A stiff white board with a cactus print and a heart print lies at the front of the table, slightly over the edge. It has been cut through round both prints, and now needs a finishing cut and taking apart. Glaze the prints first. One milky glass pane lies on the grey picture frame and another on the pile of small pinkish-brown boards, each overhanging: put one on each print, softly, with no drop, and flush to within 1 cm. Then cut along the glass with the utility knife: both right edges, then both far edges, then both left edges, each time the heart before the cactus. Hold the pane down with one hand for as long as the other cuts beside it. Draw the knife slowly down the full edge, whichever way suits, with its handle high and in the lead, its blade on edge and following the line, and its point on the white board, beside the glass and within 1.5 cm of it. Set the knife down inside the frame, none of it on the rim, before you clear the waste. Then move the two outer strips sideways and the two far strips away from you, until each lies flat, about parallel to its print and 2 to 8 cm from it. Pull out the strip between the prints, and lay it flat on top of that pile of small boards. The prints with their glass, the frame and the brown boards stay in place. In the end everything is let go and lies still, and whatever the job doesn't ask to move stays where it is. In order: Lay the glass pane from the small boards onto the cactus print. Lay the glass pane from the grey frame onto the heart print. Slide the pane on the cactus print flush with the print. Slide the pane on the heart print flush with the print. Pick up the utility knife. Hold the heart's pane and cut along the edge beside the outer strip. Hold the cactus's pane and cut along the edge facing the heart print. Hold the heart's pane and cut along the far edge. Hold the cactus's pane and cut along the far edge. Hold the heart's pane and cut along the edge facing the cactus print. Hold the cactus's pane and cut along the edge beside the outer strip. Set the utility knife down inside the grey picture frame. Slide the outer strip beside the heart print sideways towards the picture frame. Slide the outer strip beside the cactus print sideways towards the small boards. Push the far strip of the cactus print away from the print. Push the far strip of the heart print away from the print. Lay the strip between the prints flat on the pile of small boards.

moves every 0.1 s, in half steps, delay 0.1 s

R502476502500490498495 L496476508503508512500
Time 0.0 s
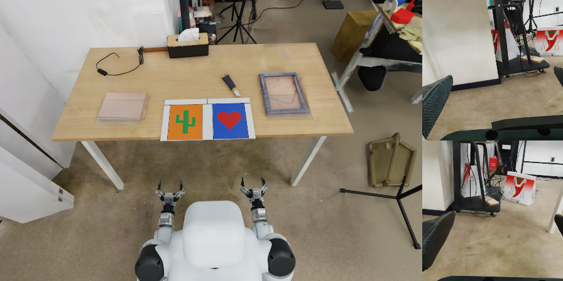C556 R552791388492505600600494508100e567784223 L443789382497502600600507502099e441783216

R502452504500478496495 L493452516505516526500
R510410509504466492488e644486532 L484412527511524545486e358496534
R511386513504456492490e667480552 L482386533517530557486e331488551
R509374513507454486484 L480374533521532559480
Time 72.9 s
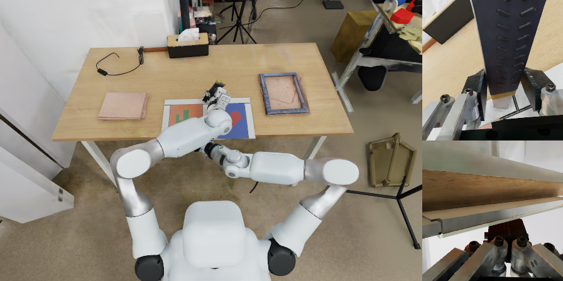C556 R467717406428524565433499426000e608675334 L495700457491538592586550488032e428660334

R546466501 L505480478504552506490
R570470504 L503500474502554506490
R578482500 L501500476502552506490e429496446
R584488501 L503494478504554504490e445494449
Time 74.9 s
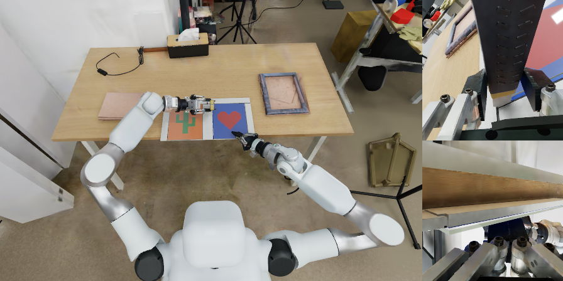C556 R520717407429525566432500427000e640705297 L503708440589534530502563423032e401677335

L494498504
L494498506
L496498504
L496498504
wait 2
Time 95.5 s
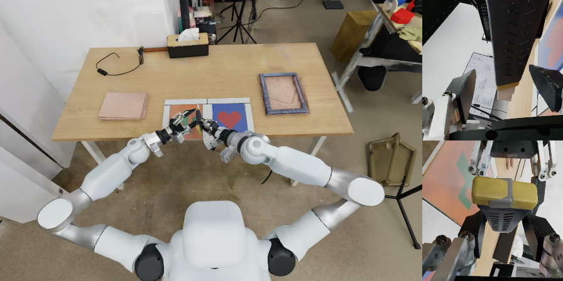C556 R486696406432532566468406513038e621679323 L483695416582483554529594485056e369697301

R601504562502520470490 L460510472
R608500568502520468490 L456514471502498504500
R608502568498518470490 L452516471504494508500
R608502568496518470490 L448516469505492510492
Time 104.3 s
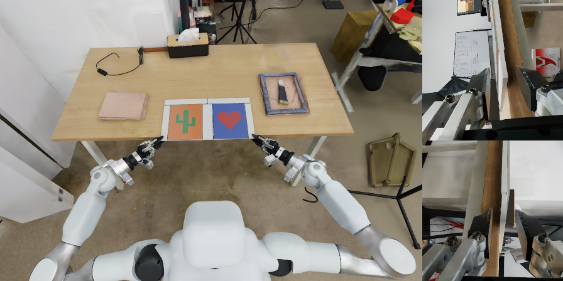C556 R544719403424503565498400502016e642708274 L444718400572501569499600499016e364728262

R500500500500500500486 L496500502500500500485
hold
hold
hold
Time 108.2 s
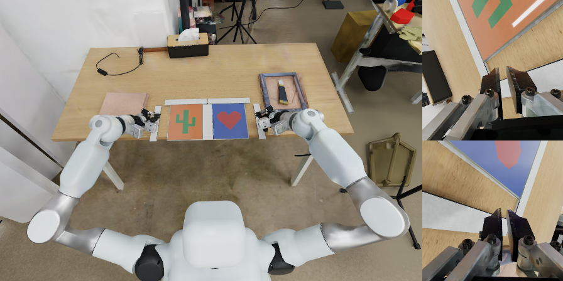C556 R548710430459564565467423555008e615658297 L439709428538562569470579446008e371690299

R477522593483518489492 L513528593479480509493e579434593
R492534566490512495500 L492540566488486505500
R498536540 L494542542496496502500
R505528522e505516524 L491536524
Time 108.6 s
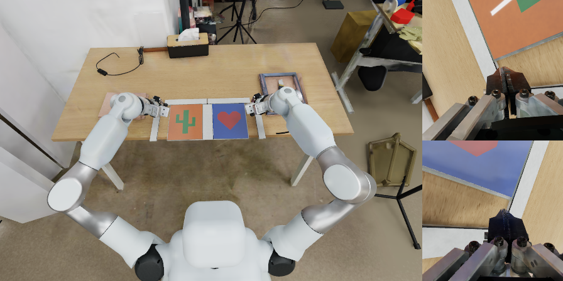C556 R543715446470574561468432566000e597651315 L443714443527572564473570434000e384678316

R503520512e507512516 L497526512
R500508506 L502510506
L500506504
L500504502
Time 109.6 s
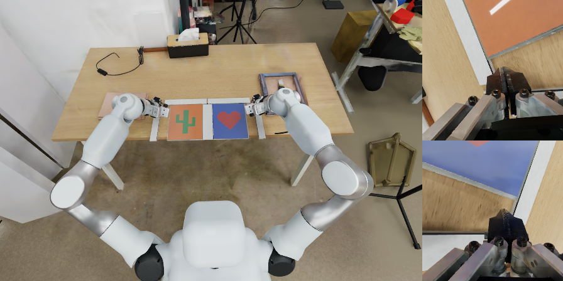C556 R544719448471574561469432567000e598653319 L442718446527572564473569433000e385679318

hold
R500504508 L500506508
R499508516 L499510516
R496508530 L498508528
R494502538 L498502538
R496498542 L500500542
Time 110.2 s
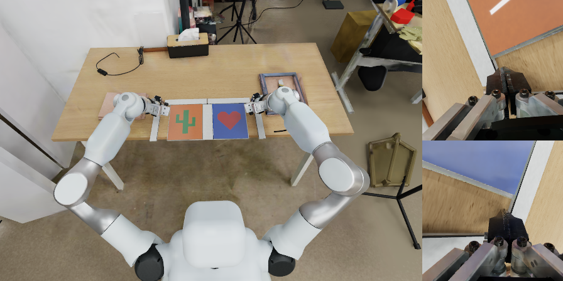C556 R543720453471574561469432567000e596654322 L442719450527572564472569434000e387679320

R498498542 L500500542
R496498542 L500500540
R494498542 L500500540
R459498510500492500500 L535500512498504498500
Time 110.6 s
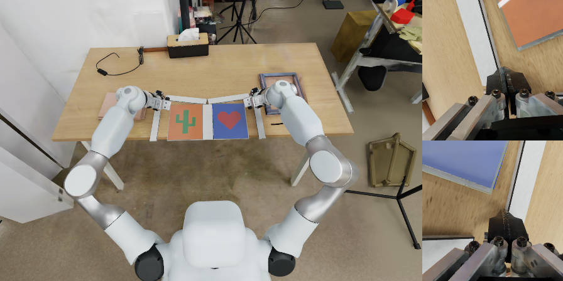C556 R542720462471574561469432567000e592656329 L442720460526572564472570434000e392679327

R429498480500486500500 L571500482498510498500
R410498467500484500500 L590502469500514500500
R410498467500486500500 L592502471500516500500
R417500477500488498500 L585500483500514500500
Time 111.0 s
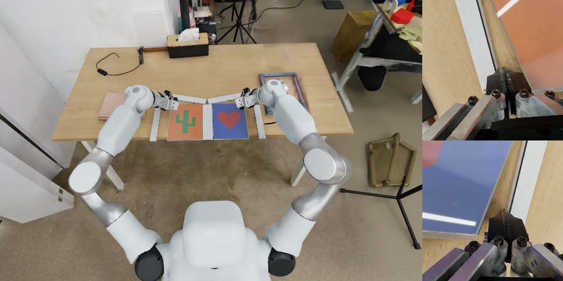C556 R527720458465573558463432563000e587656331 L457719456532572562467570436000e395678330

R422500490500488498500 L578500494500512500500
R426500498500490500500e477508525 L574502500498510500500
R430500502500492500500e476512527 L570502504498508500500
R435500508500492500500 L561500511500508500500
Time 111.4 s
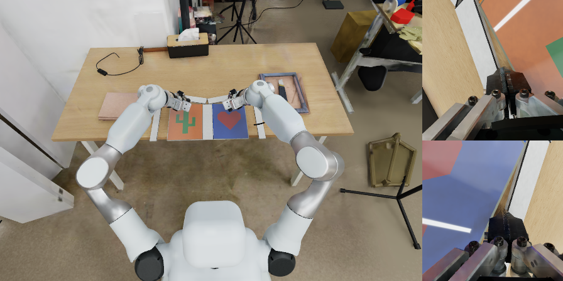C556 R514720457462574556459432561000e583656334 L471719456536572560463569438000e400677333

R441500513500492500500 L555500515500506498500
R467500522 L531500524
R482498529 L514500529
R493498524 L503500524
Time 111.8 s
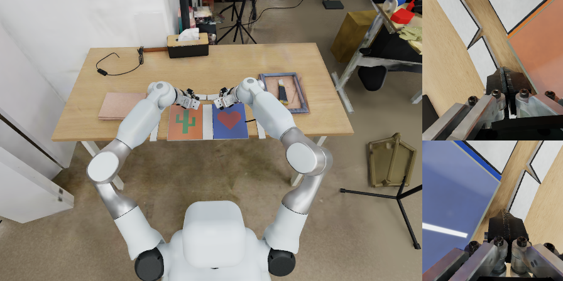C556 R505720460460574554456432559000e577658339 L480719460538572558461570440000e407677338

R495498514e499516516 L501500514
R496498506e505512510 L500500506
hold
hold
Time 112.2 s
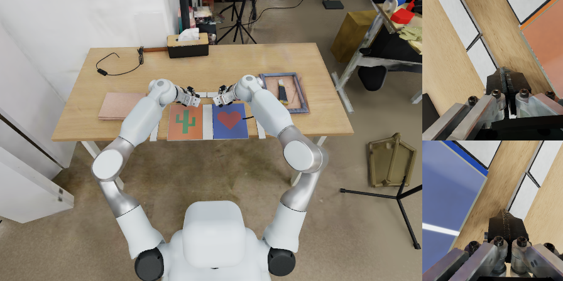C556 R504720463460573554456432559000e576660342 L480720463538572559461570440000e409677340

hold
hold
R500488494 L502484492
R501476490 L503466486
R503452480500500502514 L504446460508502496514
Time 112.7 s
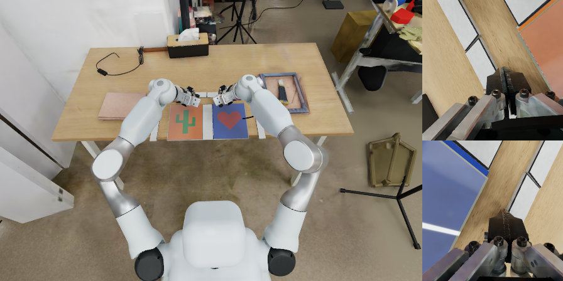C556 R504719462460574554456433559000e577660341 L480719461538572558461569439000e408677339

R508440470502500502506 L506436436515504491506
R527450455506500502508 L508462402523508485506
R540470438506498504500e575484442 L515488385529512482500
R552488431506500504514e588492437 L522510367529516482505
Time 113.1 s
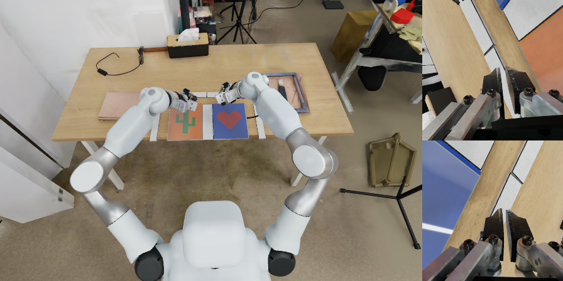C556 R508709455459572556458430558008e583656334 L480708449546560566467580450006e394677327

R548492429506498506511 L526508365529516480505
R546492425506498504517 L526504365529514478508
R552494429506500504512 L522506367529514478506
R550494429506498504517 L522508367527514478508
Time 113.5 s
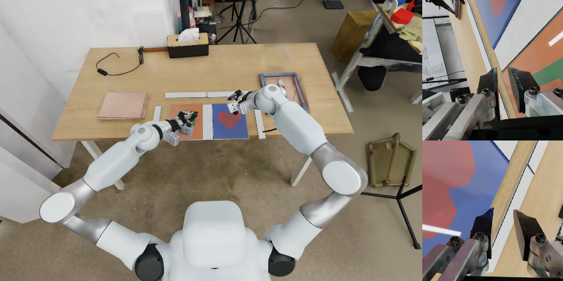C556 R519706442456567560461426554025e600656320 L482708424559535572478594473013e374691307

R550494429506498504512 L519510369527512476505
R550492429508500506517 L519514373525512475508
R550490429508498506512 L521520375523514475505
R548494431506498504516 L528542427515510485500
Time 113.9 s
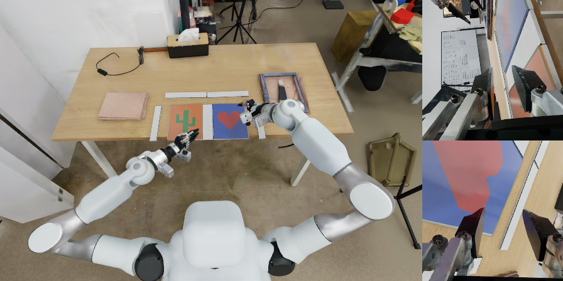C556 R531704429454562563464422550044e615661305 L485708400569508572494600495022e364707289

R546494436506500504510 L529568478504504494500
R529496452504498504509 L520554503
R518498467502498502505 L512536505
R507500484 L504512504
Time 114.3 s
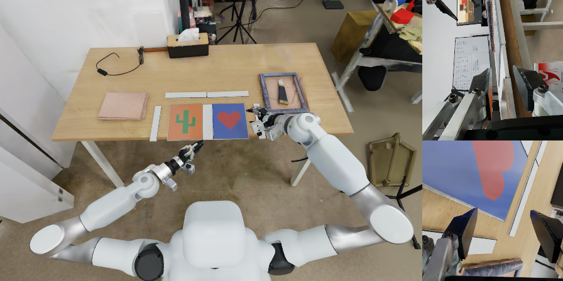C556 R540702417451558565466419547059e626669294 L490718394572501570499600500023e363711286

R500500494 L500506502
hold
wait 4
L508500508
L517500517
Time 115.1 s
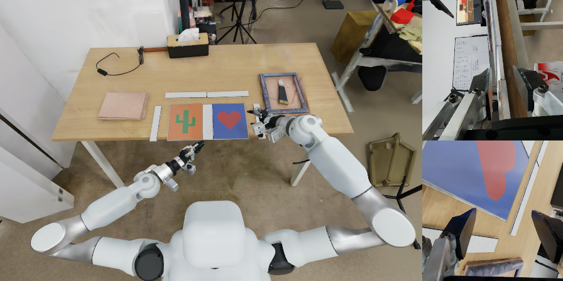C556 R540702417451558565466419547060e627670293 L490718395571501570499600499023e364710288

L524502527
L530500534
L524500527
L515498519498500500500
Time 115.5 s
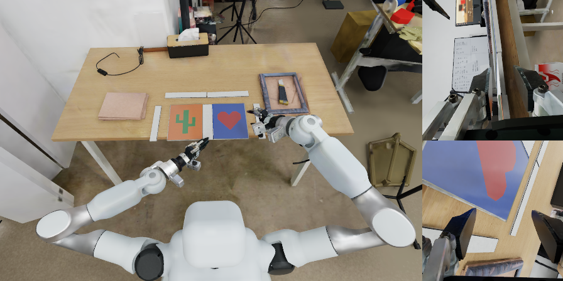C556 R540702417451558565466419547060e627670293 L496719400572501570499600499023e366706297

L503498510498500500478
L500496504500500500478
L498498502500500500487
hold
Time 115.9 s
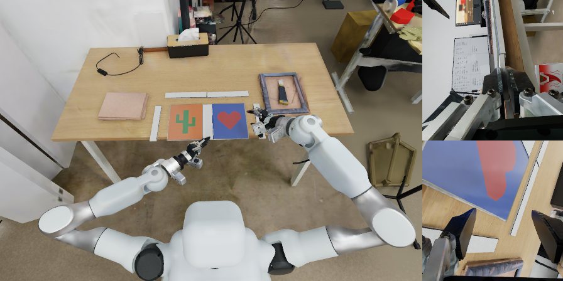C556 R540702417451558565466419547060e627670293 L497718401572501570499600499005e367705300

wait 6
L500490496
L500478494
L501458488
L501440484
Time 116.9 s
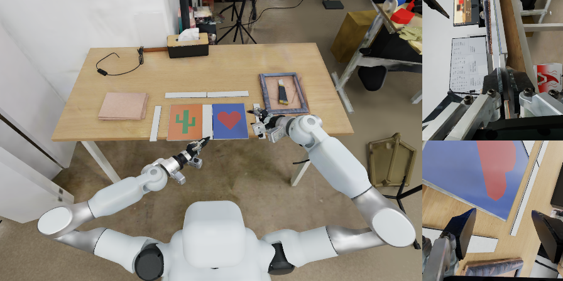C556 R540702417451558565466419547060e627670293 L497716400572504570498600496005e366705297

L464438494504496500497
L428446504502494502497
L395460516500492502497
L380466523500492502497
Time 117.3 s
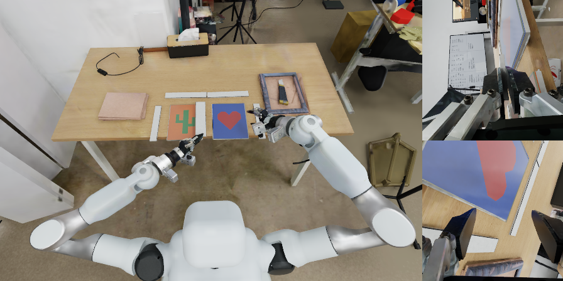C556 R540702417451558565466419547060e627670293 L484708400570506571496600495005e364708287

L372474529498490502497
L372472529500490504497
L372472527500490504497
L370470529500490502497
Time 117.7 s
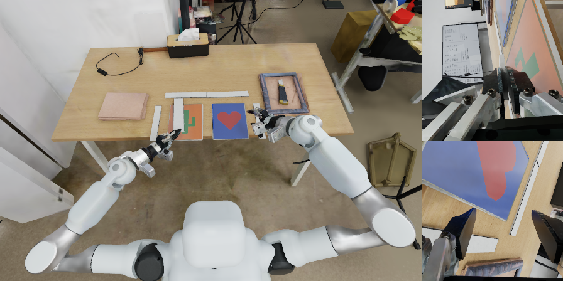C556 R540702417451558565466419547060e627670293 L459706405565511575493599491005e362716274

L370470529500490502497
L368472529498488502497
L368472527498488502497
L368472527498490504497
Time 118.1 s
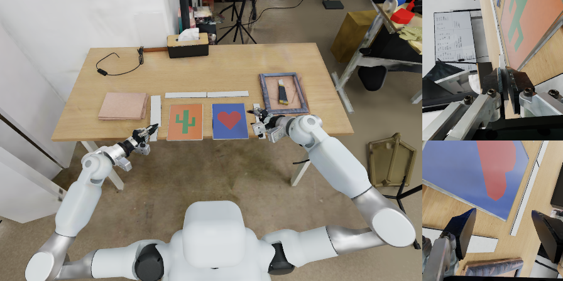C556 R540702417451558565466419547060e627670293 L436703409561515578491599488005e362720269

L368472529498490502497
L366470528498488502497
L374476529498490502497
L380478531498490502497
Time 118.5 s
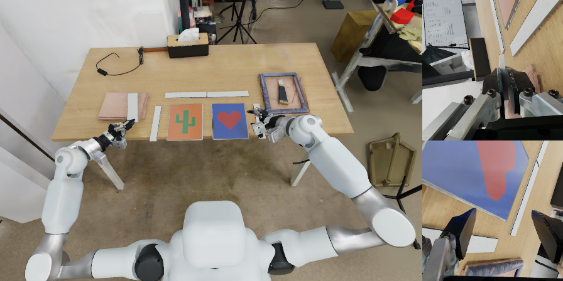C556 R540702417451558565466419547060e627670293 L410701414555520581489598483005e362720269

L422502534498492502497
L466520536
L497528526
L499520516
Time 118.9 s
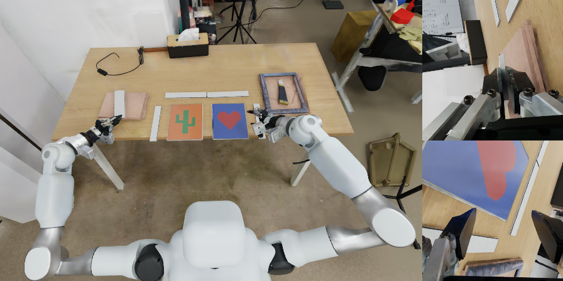C556 R540702417451558565466419547060e627670293 L397704421552522583489598481005e362717273

L502500508
L504498504
L504496502
L502496502
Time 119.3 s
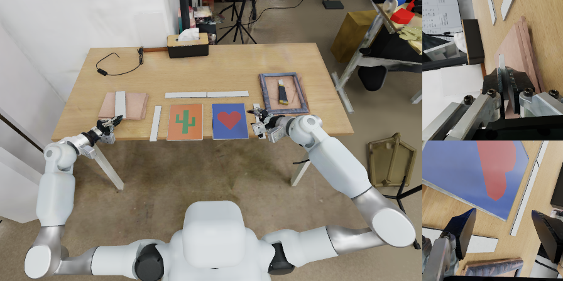C556 R540702417451558565466419547060e627670293 L397705421552522583489598481005e362717273

L502496502
L504496502
L502496502
L502498500
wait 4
L498504500502500500514
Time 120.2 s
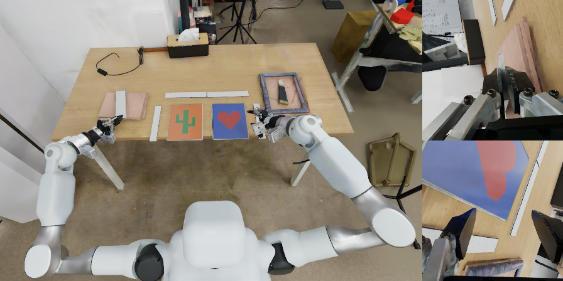C556 R540702417451558565466419547060e627670293 L397704422552521583489598482005e362716273

L498510500
L498522500
L498528500498500500495
L498530498
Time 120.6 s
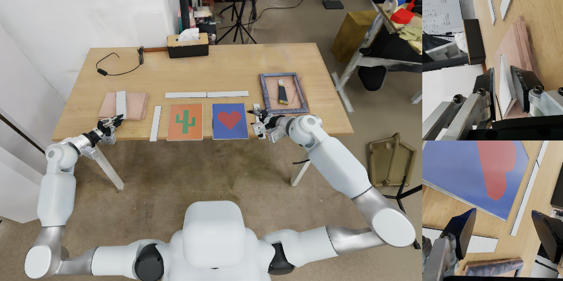C556 R540702417451558565466419547060e627670293 L397707422552521583489598482015e362717272

L500528498
L493522488500500500507
L487514477500500500508
L472494458500500500512
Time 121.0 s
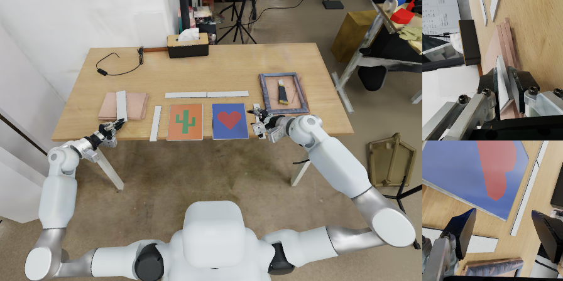C556 R540702417451558565466419547060e627670293 L396711420552521583489598482014e362719270

L467476446500500500508
L463442444502500498532
L467424444502500498528
L474430460504500500529
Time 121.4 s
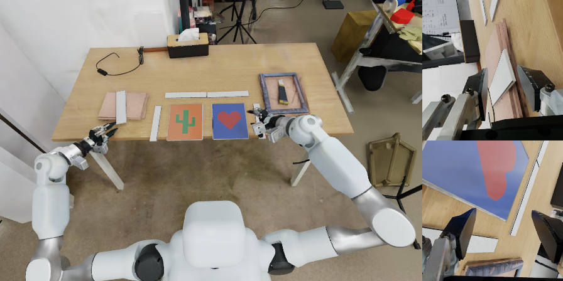C556 R540702417451558565466419547060e627670293 L389704408552522582489598481046e363723265

L479454475502500500515
L491482489500500500508
L496490498
hold
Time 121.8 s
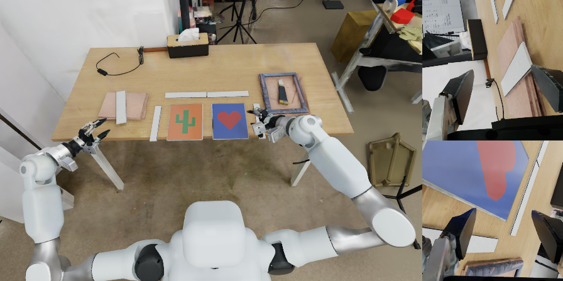C556 R540702417451558565466419547060e627670293 L386698405552521583489598482060e363724265

hold
hold
hold
hold
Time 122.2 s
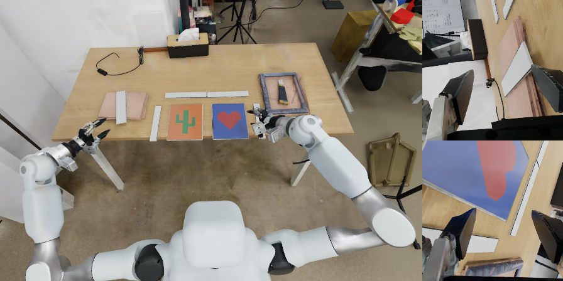C556 R540702417451558565466419547060e627670293 L386698405552521583489598482060e363724265

hold
hold
hold
hold
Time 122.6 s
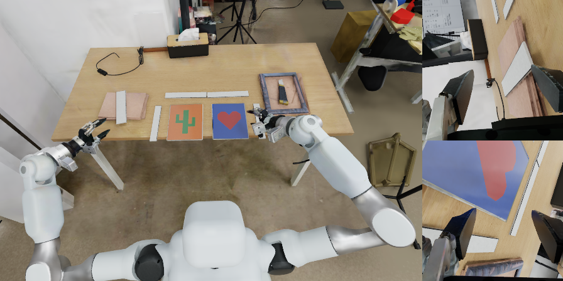C556 R540702417451558565466419547060e627670293 L386698405552521583489598482060e363724265

hold
hold
hold
hold
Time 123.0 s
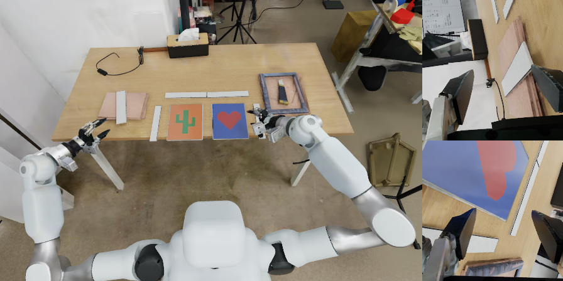C556 R540702417451558565466419547060e627670293 L386698405552521583489598482060e363724265

done
